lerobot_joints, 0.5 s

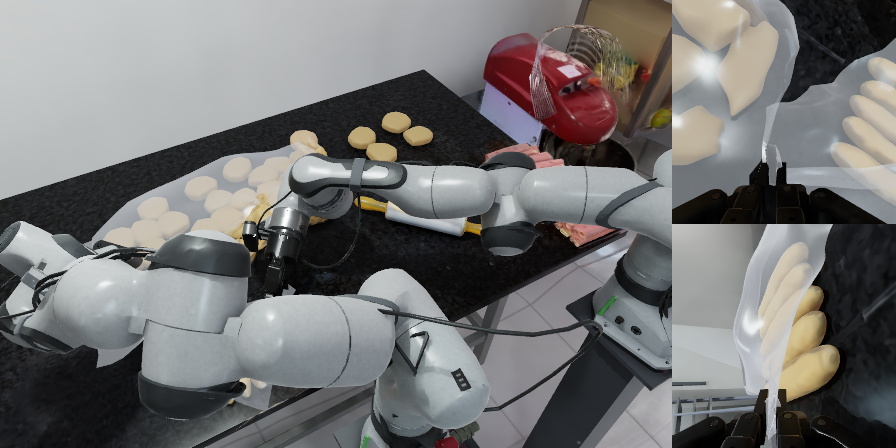R joints 49 96 -31 -16 99 91 -29, 372 406 59, -69 62 -38, 37 -15 -92, 10. L joints -93 -54 127 -97 25 110 83, 464 637 65, -8 -46 -89, -84 -45 31, 9. Camera -327 629 1057, 61 -34 -72, -49 -87 0
{"right_j1.pos": 49.0, "right_j2.pos": 95.9, "right_j3.pos": -30.6, "right_j4.pos": -15.9, "right_j5.pos": 99.3, "right_j6.pos": 90.5, "right_j7.pos": -29.5, "right_grip.pos": 11, "left_j1.pos": -93.4, "left_j2.pos": -54.0, "left_j3.pos": 126.5, "left_j4.pos": -97.3, "left_j5.pos": 24.8, "left_j6.pos": 109.6, "left_j7.pos": 83.1, "left_grip.pos": 10}

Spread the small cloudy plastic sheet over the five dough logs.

{"right_j1.pos": 49.0, "right_j2.pos": 95.9, "right_j3.pos": -30.6, "right_j4.pos": -15.9, "right_j5.pos": 99.3, "right_j6.pos": 90.5, "right_j7.pos": -29.5, "right_grip.pos": 0, "left_j1.pos": -93.6, "left_j2.pos": -54.0, "left_j3.pos": 126.7, "left_j4.pos": -97.0, "left_j5.pos": 25.2, "left_j6.pos": 109.2, "left_j7.pos": 82.9, "left_grip.pos": 0}
